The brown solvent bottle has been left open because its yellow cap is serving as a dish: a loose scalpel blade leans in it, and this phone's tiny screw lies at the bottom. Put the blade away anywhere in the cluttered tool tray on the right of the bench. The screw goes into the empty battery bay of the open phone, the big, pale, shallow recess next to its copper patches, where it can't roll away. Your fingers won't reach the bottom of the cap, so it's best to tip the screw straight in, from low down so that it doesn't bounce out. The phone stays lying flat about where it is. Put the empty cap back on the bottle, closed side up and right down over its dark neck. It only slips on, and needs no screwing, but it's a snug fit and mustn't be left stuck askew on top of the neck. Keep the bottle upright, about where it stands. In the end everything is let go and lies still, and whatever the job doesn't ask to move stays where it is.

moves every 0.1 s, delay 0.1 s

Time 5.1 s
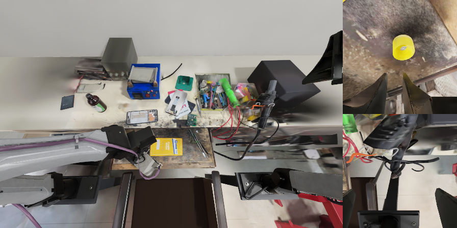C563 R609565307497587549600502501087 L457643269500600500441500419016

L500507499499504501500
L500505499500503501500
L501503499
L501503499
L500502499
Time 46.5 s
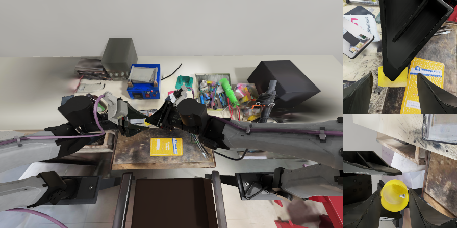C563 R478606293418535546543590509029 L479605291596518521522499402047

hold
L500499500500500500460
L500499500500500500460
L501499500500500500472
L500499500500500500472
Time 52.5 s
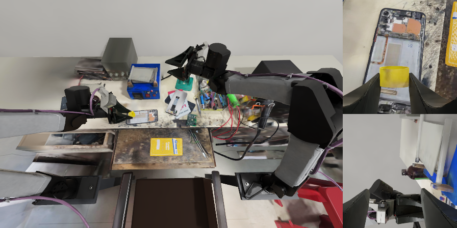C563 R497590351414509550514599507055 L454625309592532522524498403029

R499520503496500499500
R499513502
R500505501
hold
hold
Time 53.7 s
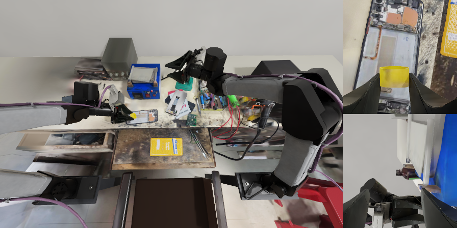C563 R497595352414512550515599503055 L456628308585549516523492403029

L502504509501499523490
L502503509501499524490
L502503509501499524490
L502502508501500524490
L501503507500499524490
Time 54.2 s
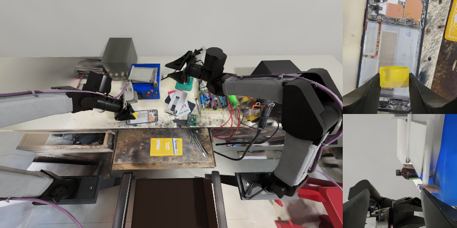C563 R497595352414512550515599503055 L458629309566574511523494403029

L501503507500499524490
L501502507500499524490
L501502507500499523490
L501501507500499523490
L501501506499498524490
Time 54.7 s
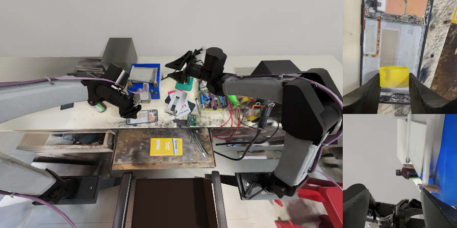C563 R497595352414512550515599503056 L459629310545589505522495403029

L501501505499498524490
L501501505500498523490
L501501505500498523490
L501501505500498523490
L501501505500499524490
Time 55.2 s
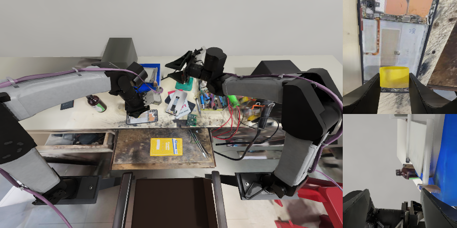C563 R497595352414512550515599503056 L461630311516599498522494403029

L501500505500499524490
L500500505502499517490
L499500505504499510490
L497498502504499506490
L498497501503499505490
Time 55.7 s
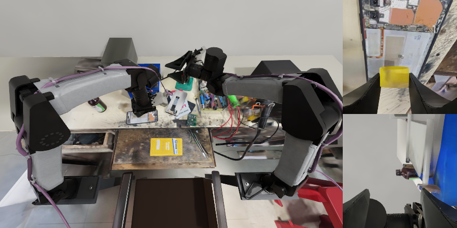C563 R497595352414512550515599503056 L462631312500600495523495403029

L498497499503499504490
L499498499502499504490
L498498498502499504490
L498498498502500504490
L498498498502500504490
L498498498502500504490
L498498498502500504490
L498498498502500504490
L498498498502500504490
L498498498502500504490
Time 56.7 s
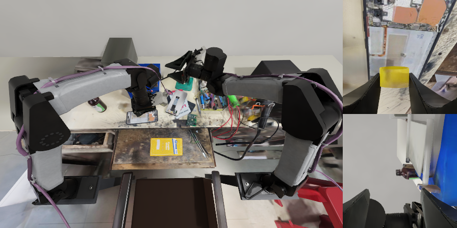C563 R497595352414512550515599503056 L462630312499600496524497403029

L499499498501500503490
L500499498
hold
hold
hold
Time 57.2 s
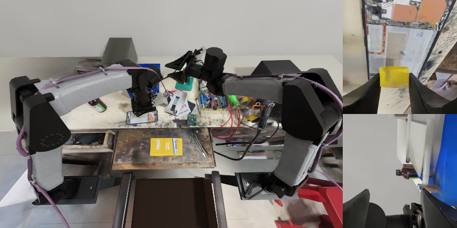C563 R497595352414512550515599503056 L461630312496600497524498403029

hold
L495490497502506506490
L488482494502513511490
L485475494504519514490
L484469498505522514490
L483464501506523513490
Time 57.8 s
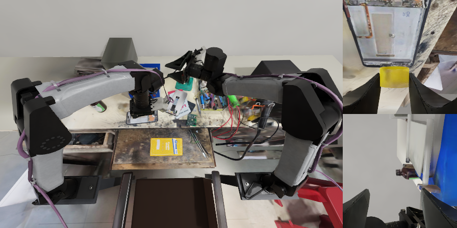C563 R497595352414512550515599503056 L457627307480598497510499401029

L482459502508524512490
L481457504508524512490
L478458502507525513490
L470461504506524515490
L464462507505523516490
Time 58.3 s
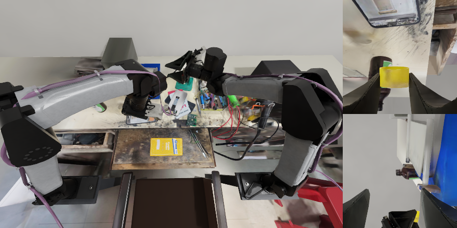C563 R497595352414512550515599503056 L451616307466594509484504401029

L459463513504520513490
L457465518503517511490
L455468521503514509490
L462475518502510507490
L463477518502510507490
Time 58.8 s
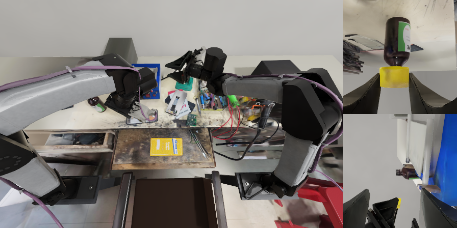C563 R497595352414512550515599503056 L437604312455587520463502407029

L462478518502511507490
L456477520502511508490
L462479516501509507490
L462483513501508506490
L463489511500507505490
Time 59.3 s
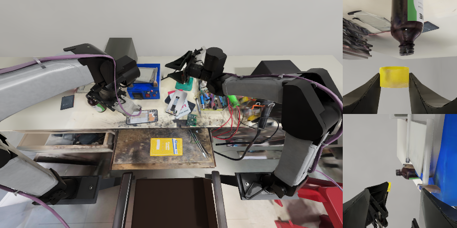C563 R497595352414512550515599503056 L426599319452584527453502412029

L461490509500506505490
L465490508500505504490
L470491506500504503490
L478492503500503503490
L482496500500503502490
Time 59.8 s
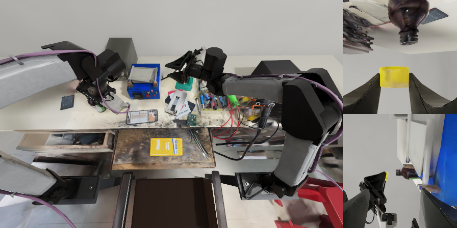C563 R497595352414512550515599503056 L416599323451582528450500413029

L485499499
L484500498
L484500498
L484500498
L485500498
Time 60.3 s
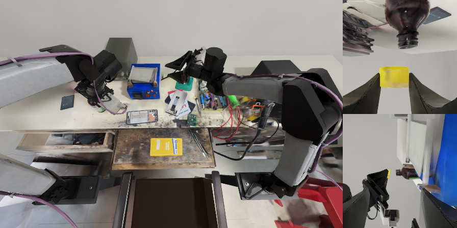C563 R497595352414512550515599503056 L413601325451582529448499414029

L486499498
L488497497
L489495497
L490494497
L490494497
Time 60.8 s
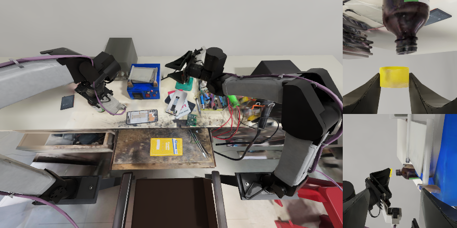C563 R497595352414512550515599503056 L412602325451582529448499415029

L490494497
L490494497
L490494496
L491494496
L493494497
L494496498
L494497498
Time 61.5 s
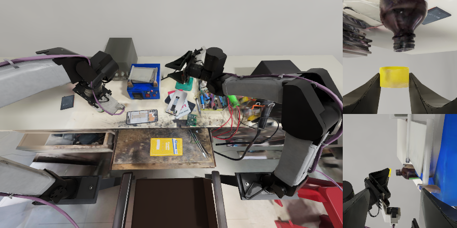C563 R497595352414512550515599503056 L411602325451582529448499415029

L494497498
L494497498
L494496498
L494496498
L496497499
L496498499
L496498499
L497498498
L497498498
L496498499
L497497499
L497497499
L497497499
L497497499
L495501497
L493504496
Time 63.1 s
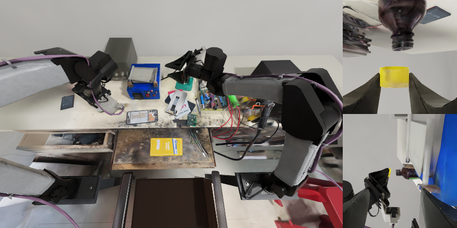C563 R497595352414512550515599503056 L410602324451582530448500415029

L493506495
L494506496
L496507497
L498507499
L498506499
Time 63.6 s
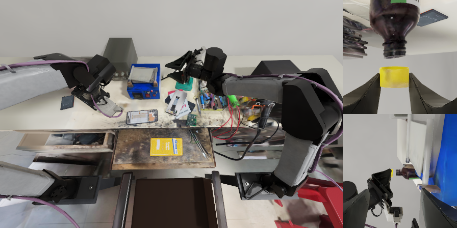C563 R497595352414512550515599503056 L408604323451582530448500415029

L498504499
L498502499
hold
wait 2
L499503500
L499506500
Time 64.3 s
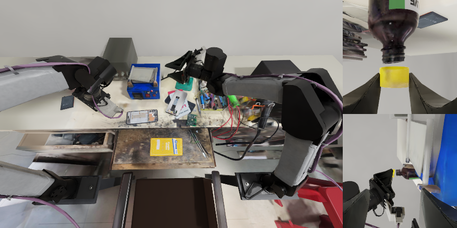C563 R497595352414512550515599503056 L408605323451582530448500415029

L499508500
L499509500
L499507500
L499508499
L500510499
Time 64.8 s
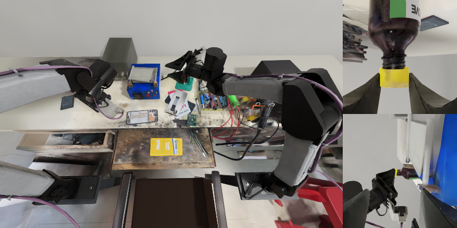C563 R497595352414512550515599503056 L408608323451582531448501415029

L500509499
L500510499
L500511499
L500511499
L500512499
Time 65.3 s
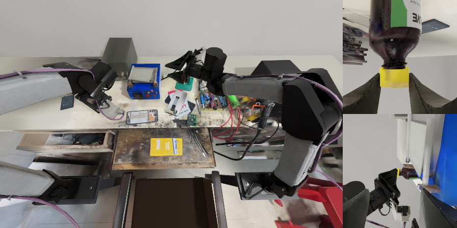C563 R497595352414512550515599503056 L408610323451582531448502415029

L500514499
L500513499497500502490
L500511499497500502490
L500510499497500501490
L500510499497500501490
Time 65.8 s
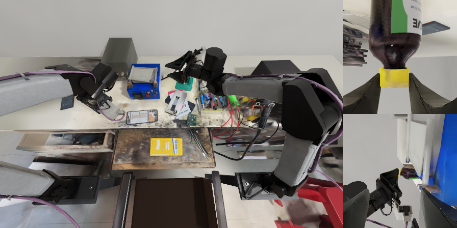C563 R497595352414512550515599503056 L408611323451581532448502415029

L500510499497500501490
L500510499497500501490
L500510499497500501490
L501510499497500501490
L501509498497500501490
L501507498
L501507498
L501507498
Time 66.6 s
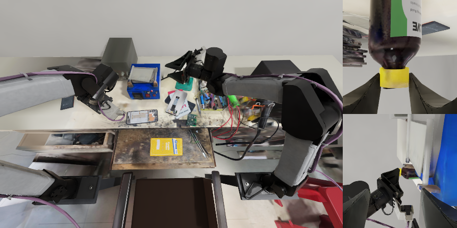C563 R497595352414512550515599503056 L407612323450581532448501415029

L501509498
L501511498
L502512498
L502514498497500499490
L503516497496500499490
L503517497496500499490
L503517496496500498490
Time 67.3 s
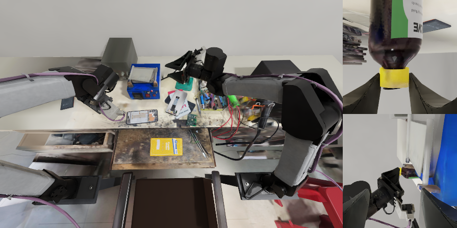C563 R497595352414512550515599503056 L407612324448579533448502414029

L503516496495501498490
L500500500500500500490
hold
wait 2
L501502500500500499527
L501502500500500499527
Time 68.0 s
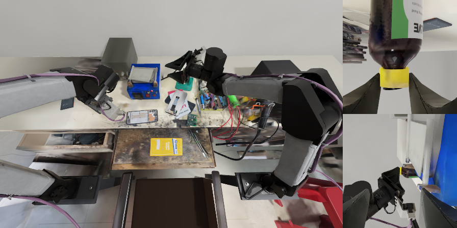C563 R497595352414512550515599503056 L406612324448578534448503414030

L501502500499500499523
hold
hold
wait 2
L501480496
L500459492
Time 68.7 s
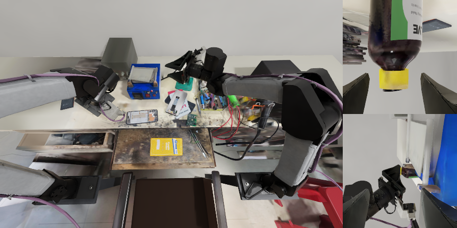C563 R497595352414512550515599503056 L406612324448579533448501414055

L502457489504500498500
L504463490508500496500
L503473486508500497500
L504481486506500498500
L504486485504500498500
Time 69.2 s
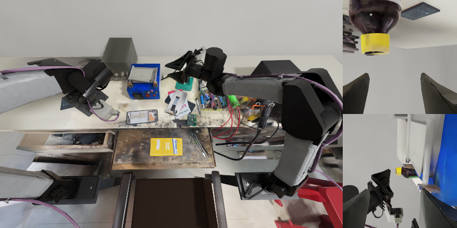C563 R497595352414512550515599503056 L405602319448579531449500414055

L503488486504500499500
L503489487504500498500
L503489488504500499500
L502489488504500499500
L502489488504500499500
